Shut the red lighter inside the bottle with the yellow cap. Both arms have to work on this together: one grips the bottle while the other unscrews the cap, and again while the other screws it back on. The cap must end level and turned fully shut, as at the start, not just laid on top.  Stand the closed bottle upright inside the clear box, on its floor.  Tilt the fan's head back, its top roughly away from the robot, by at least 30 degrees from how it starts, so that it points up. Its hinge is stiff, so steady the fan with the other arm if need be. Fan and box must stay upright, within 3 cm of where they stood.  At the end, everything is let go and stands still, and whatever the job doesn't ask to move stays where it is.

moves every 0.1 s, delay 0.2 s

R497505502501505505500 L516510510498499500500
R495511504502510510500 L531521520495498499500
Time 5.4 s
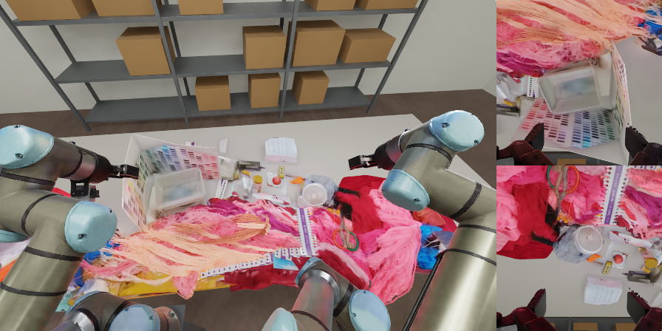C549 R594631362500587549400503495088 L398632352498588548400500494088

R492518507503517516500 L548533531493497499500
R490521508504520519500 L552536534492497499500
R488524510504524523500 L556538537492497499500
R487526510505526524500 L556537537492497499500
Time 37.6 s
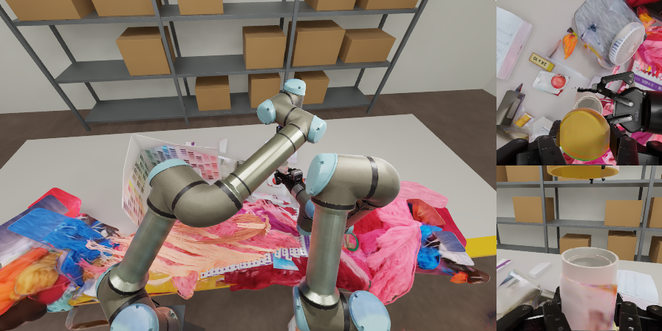C549 R540701421470526592595500531051 L539670417501600500535500406054

hold
L500517500
L500533500
L500541500
L500534500
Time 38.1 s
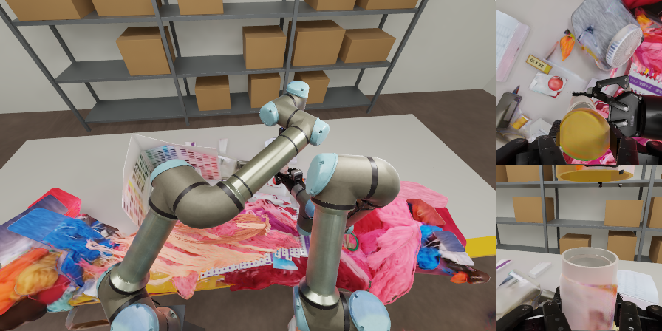C549 R540701421470526592595500531051 L541674416500600500535500406054

L500525500501501500490
L500517500501503500490
L500510500501509500490
L500507499500514500490
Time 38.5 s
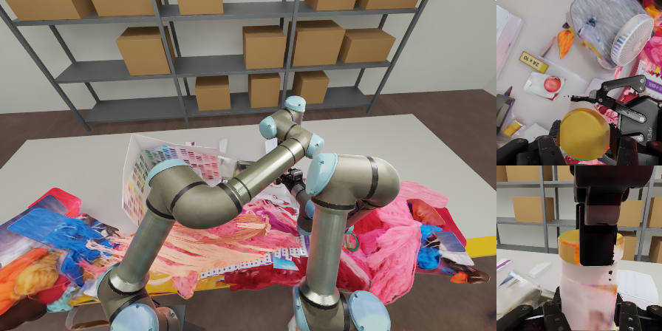C549 R540701421470526592595500531051 L540686416500600500534500406054

L500505500500518500490
L501503500500519500490
L500503500500520500490
L500502500500521500490
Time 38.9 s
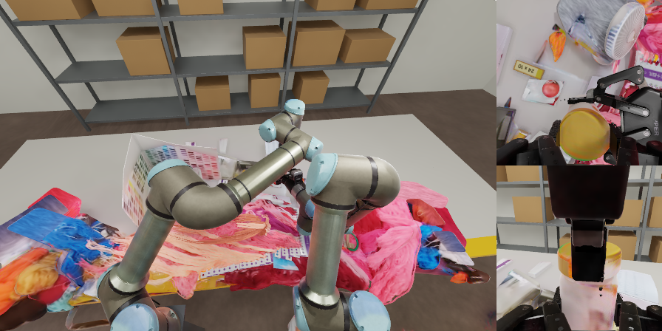C549 R540701421470526592595500531051 L540689416500600500517500401054

L500501500500526500490
L500500499500529500490
L500500499500536500490
L500500499500541500490
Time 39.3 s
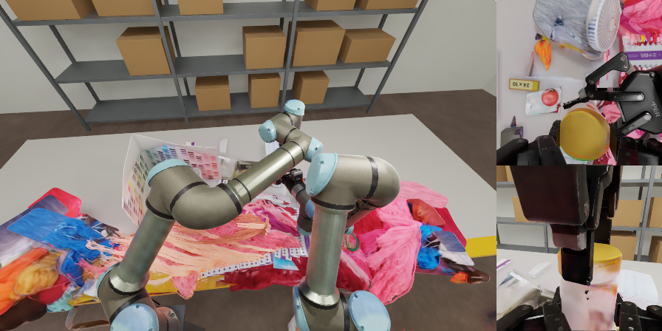C549 R540701421470526592595500531051 L540690416500600500487500401054

L500500500500546500490
L500500500500546500490
L500500499500542500490
L500500499500538500490
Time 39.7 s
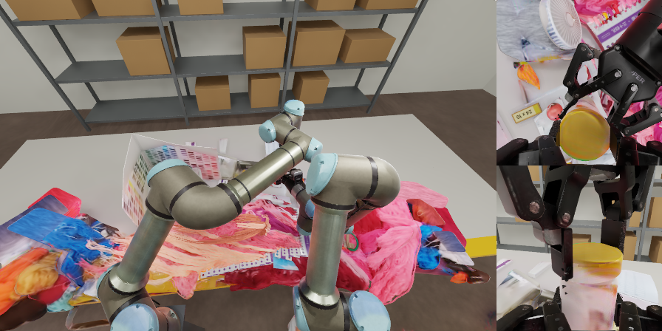C549 R540701421470526592595500531051 L540689416500600500439500421054

L500500499500531500490
L500500499500526500490
L500500500500521500490
L500500500500520500490
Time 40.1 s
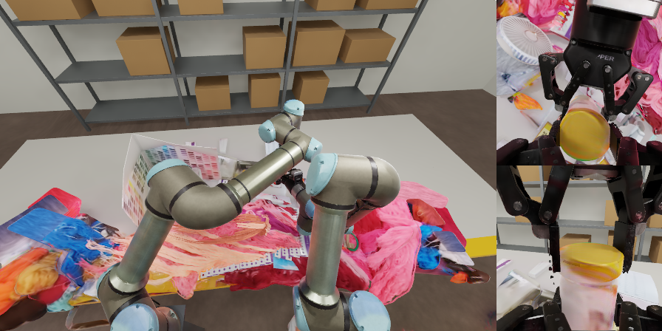C549 R540701421470526592595500531051 L540689416500600500410500456054

L500500500500518500490
L500500500500516500490
L500500500500509500490
L500500500500504500490
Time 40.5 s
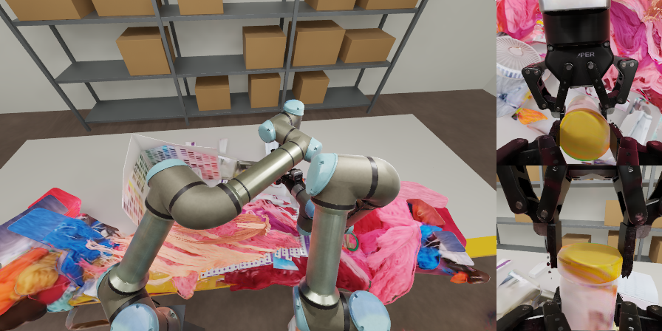C549 R540701421470526592595500531051 L540689416500600500402500480054

hold
hold
R500500500500500500524
R500500499500500500524
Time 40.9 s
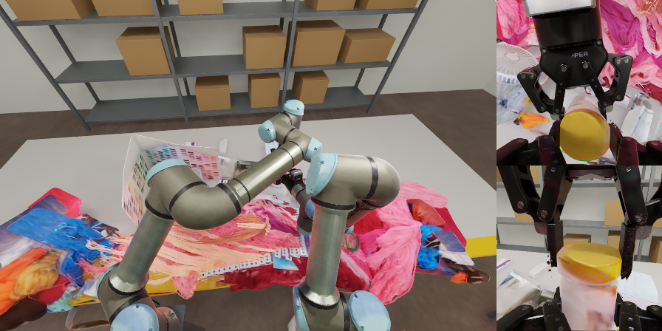C549 R540701421470526592595500531051 L540689416500600500401500485054

R504496484500500500524
R509492470500500500518
R516489455497502500506
R520489452495503500500
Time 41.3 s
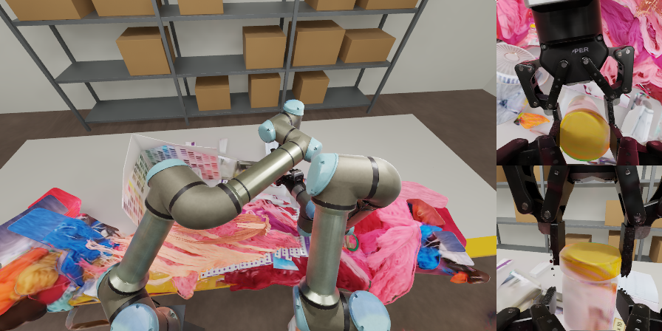C549 R540700418470526592595500531071 L540689416500600500401500486054

R524495457487508501460 L478501500
R526502467482511501460 L456501499
R527508477476515502460 L432500499
R526510482475515502460 L427498499
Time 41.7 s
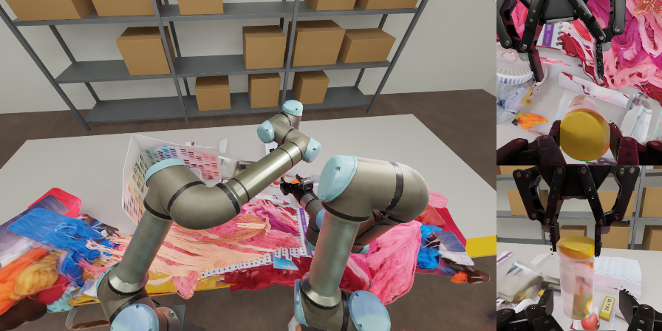C549 R548697402475535590597504525066 L536690416500600500401500486054

R525511485474516502460 L421499500
R525511486475515502468 L422499500
R525511486475516502481 L422500499
R525511486475516502500 L422500499
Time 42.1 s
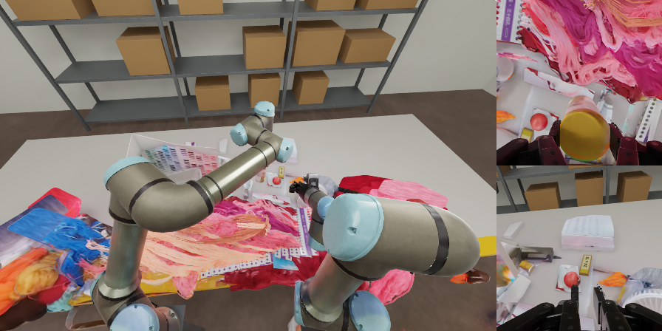C549 R557701395491563577599510504012 L509690415500600500401500486054

R525511486474516502500 L421500499
R525511486474515502500 L421500499
R525510486475515502500 L422500499
R525510486475515502500 L422500499
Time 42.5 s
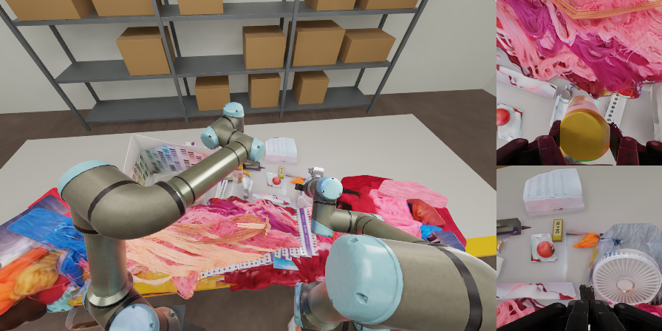C549 R567706390503585553598509480001 L480691414500600500401500486054

R521509488479513502500 L422500499
R518508490482511501500 L421500499
R510505494490506500500 L422501499
R505502498495503500500 L422501499
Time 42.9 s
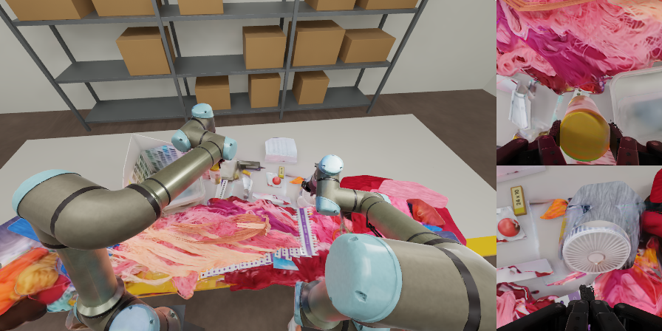C549 R575709385508596525592502462001 L452691413500600500401500486054

L422501498
L421501499
L433515499
L445529499
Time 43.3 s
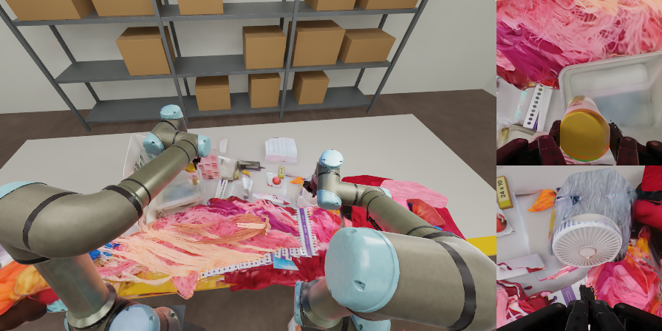C549 R576710384509598518591500458001 L427692412500600500401500486054

L470547499
L485554499
L498552499
L499543499
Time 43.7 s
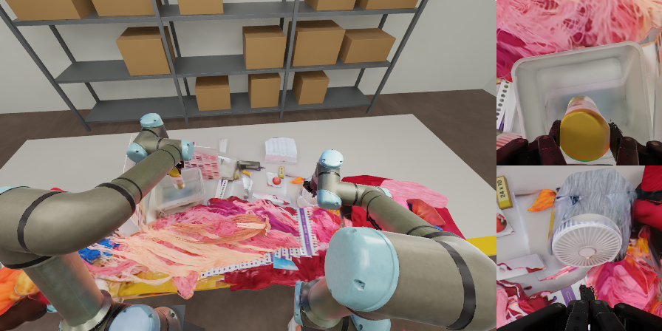C549 R576710384509598518591500458001 L405703411500600500401500486054

L500531500
L500525500
L500516499
L500511499
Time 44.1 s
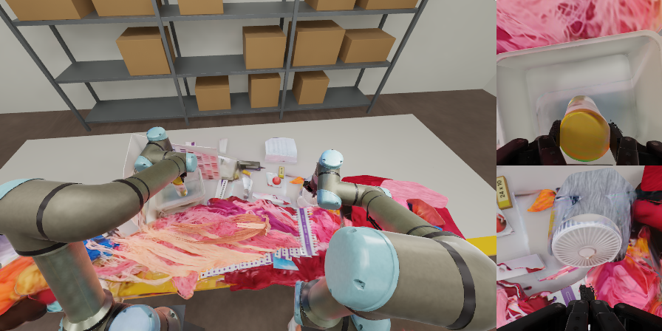C549 R577710384509598518591500458001 L405718411500600500401500486054

L500505499
L500503500
hold
hold
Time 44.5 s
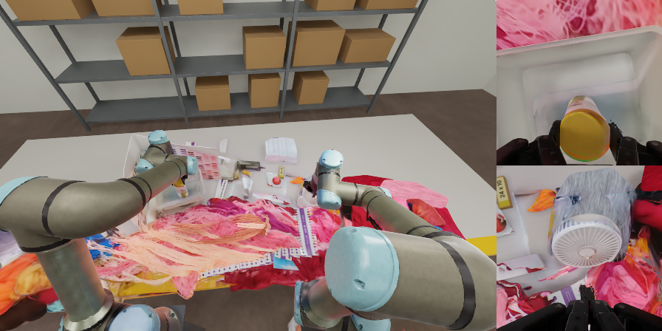C549 R577710384509598518591500458001 L405721411500600500401500486054

L500500499499500500521
L500500499499500500521
L500485500500500500521
L500469501501500500516
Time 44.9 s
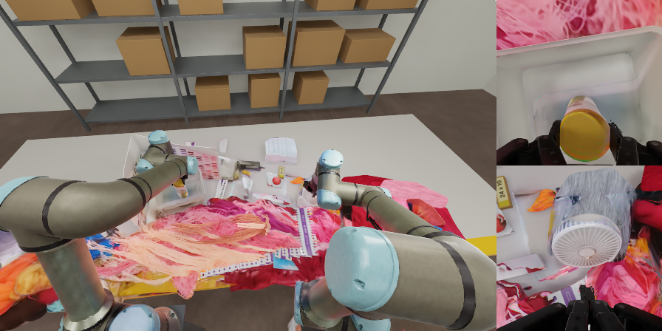C549 R577710384509598518591500458001 L405721411500600500401500486056

L518462500
L535468500
L559482499
L569491499500501500500
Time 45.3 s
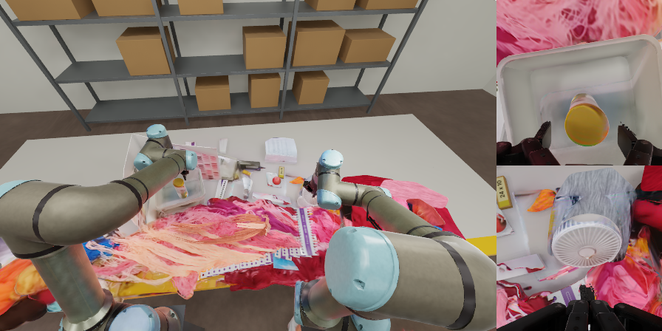C549 R577710384509598518591500458001 L409712411500600500401500486075

L577499499502509497460
L575500499504516495460
L574503499507527491460
L573504498508532489460
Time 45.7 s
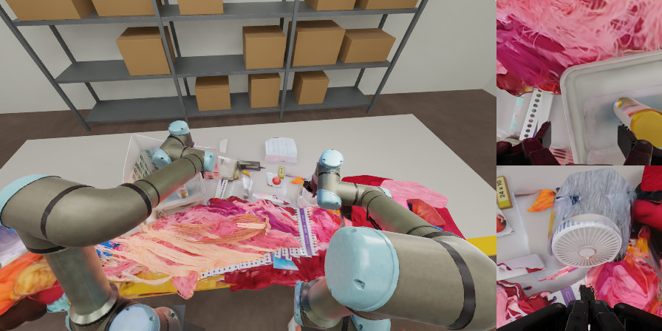C549 R577710384509598518591500458001 L430709411501600501401501488074

L575504498510537488460
L577505498510537488466
L578505498510538488477
L577505498509538487492
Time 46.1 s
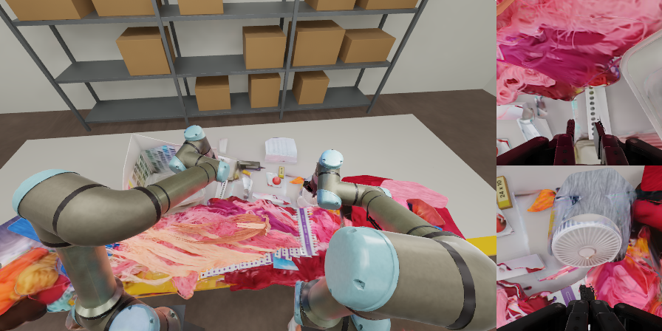C549 R577710384509598518591500458001 L461710412518598509407514533016

L578504498509538487500
L578504498510538487500
L578504498510538488500
L577504498510538488500
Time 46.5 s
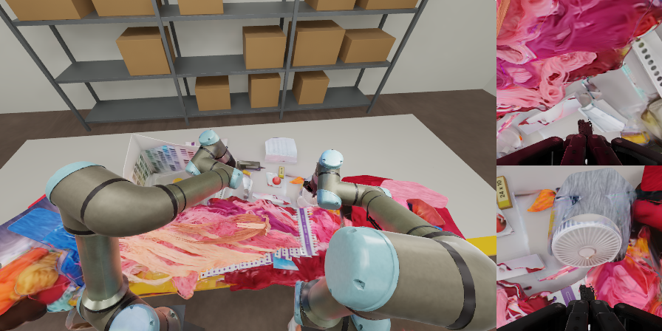C549 R577710384509598518591500458001 L486712412535593508431520570000

L578504498510538487500
L577504497510538487500
L574505497510536488500
L571506496509534489500
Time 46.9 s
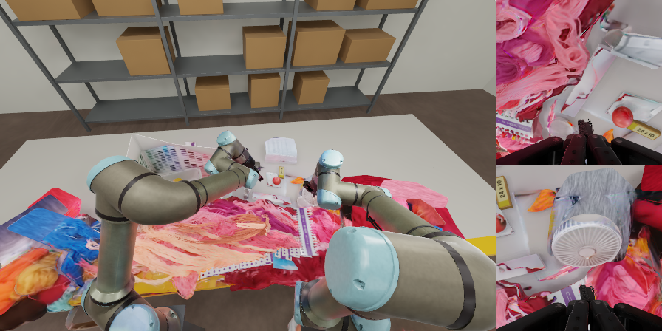C549 R577710384509598518591500458001 L518714412553585497482515597000

L563515495507528491500
L558523493505523493500
L547535491503514496500
L541540489502508497500
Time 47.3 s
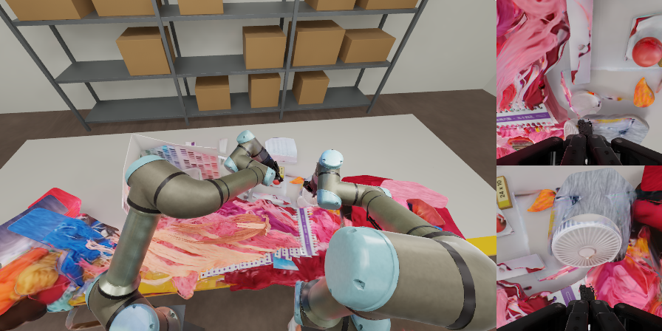C549 R577710384509598518591500458001 L541716411560579484521504598000

L534546488501503499500
L532547488
L528544490
L525540491
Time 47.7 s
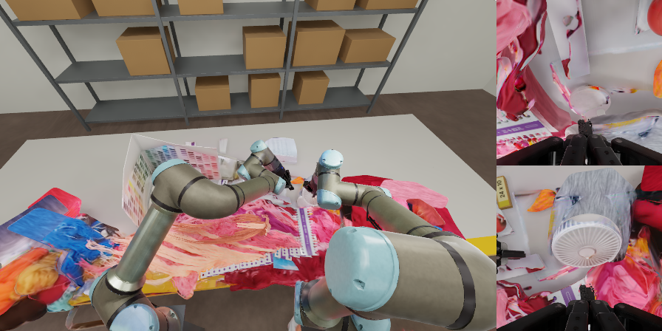C549 R577710384509598518591500458001 L558732408560577478534500594000

L515523495
L506510497
hold
hold
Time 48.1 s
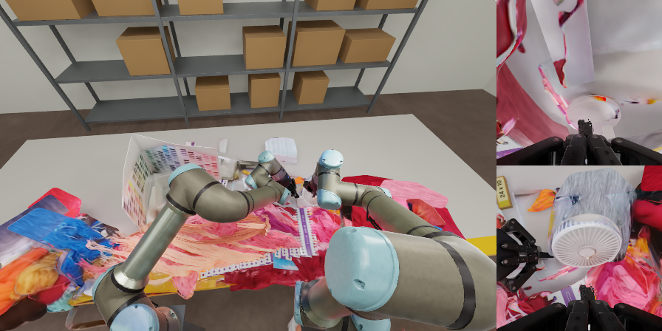C549 R577710384509598518591500458001 L566745405560577478534500594000

L506507498
L512514496
R505508510 L516520494
R509516520500498500500 L515519494
R513523528 L512515496
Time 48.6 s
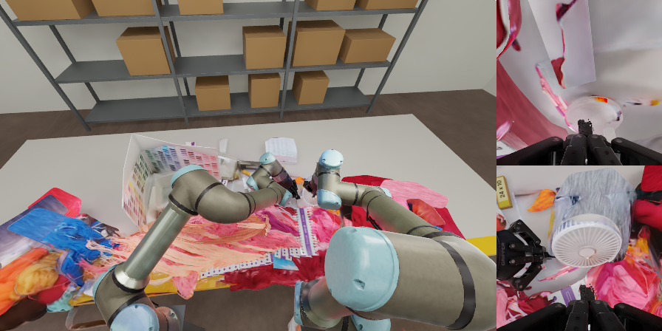C549 R577710385509598518591500458001 L568748404560577478534500594000

R513524528501497500500 L509511497
R512520526 L506507498
R510516523 L505506498
R507510517 L504503499
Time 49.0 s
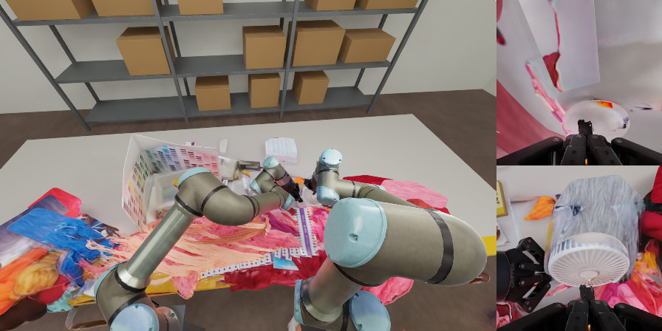C549 R581718394508598519592500460001 L572753403560577478534500594000

R505508512 L502502500
R503505508
R503504507
R503500507
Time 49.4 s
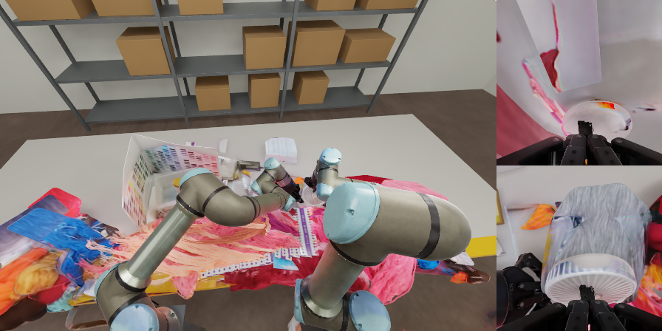C549 R583722400508598519592500461001 L573754402560577478534500594000

R504497509
R505496510
R505496511
R505497512
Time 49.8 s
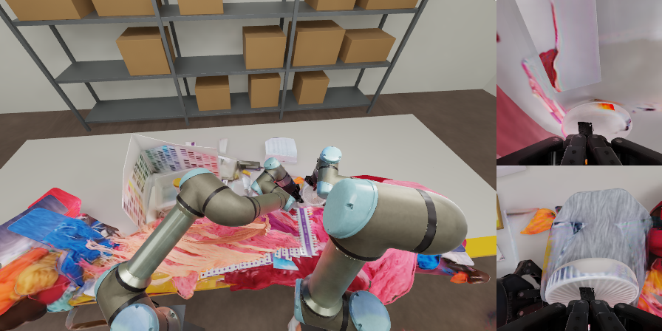C549 R584722403508598519592500461001 L573754402560577478534500594000

R505498512
R506500512
R505500511
R505501511
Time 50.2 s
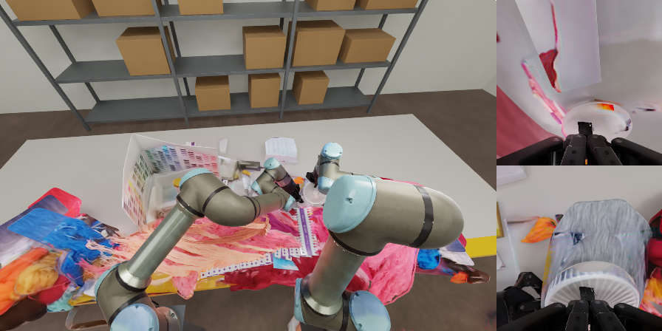C549 R586721407508598519592500461001 L573754402560577478534500594000

R505502511
R505504511
R505504511
R503503507
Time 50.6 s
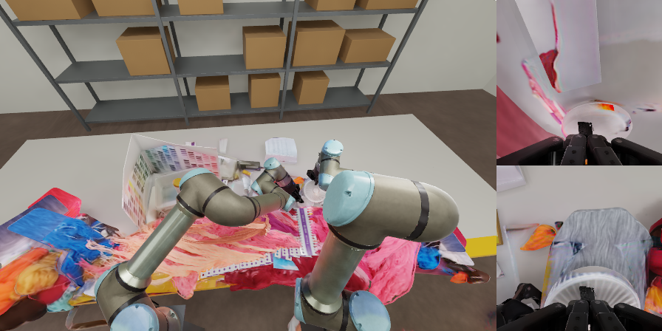C549 R588721411508598519592500461001 L573754402560577478534500594000

R501501503
hold
hold
R498493496500500500540
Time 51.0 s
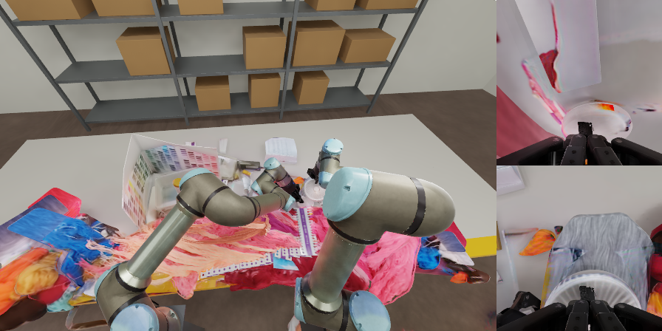C549 R589722413508598519592500461001 L573754402560577478534500594000

R496485491500500500540
R492476478500500500540 L494492502
R488472469500500500540 L488484504
R484465455500500500540 L477469509
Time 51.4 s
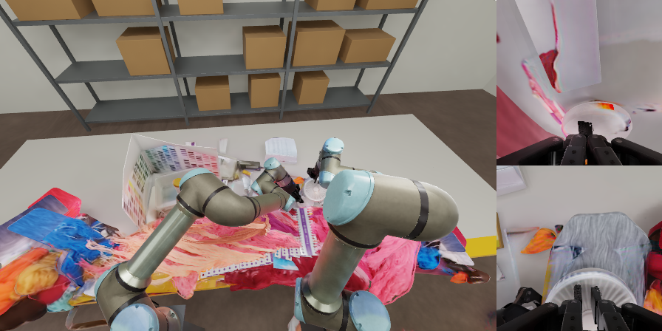C549 R588719411508598519592500461019 L573754402560577478534500594000

R482459449500500500540 L471460511
R483461451500500500539 L462450515500499499540
R485467459500500500527 L458444516500499499540
R492483477500500500515 L454441518500500500540
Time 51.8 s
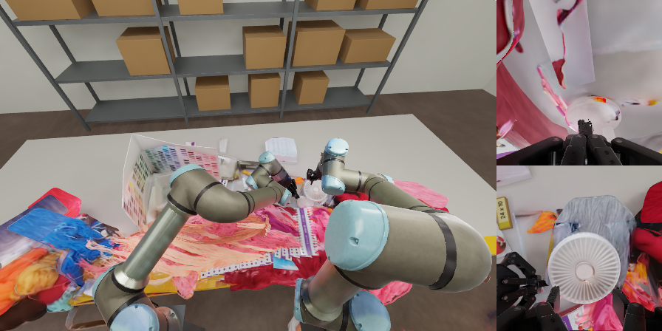C549 R583706395508598519592500461067 L565744405560577478534500594001

R497493490 L453442518500500500540
L450447519500500500540
L446450520500500499540
L444453520500500500538
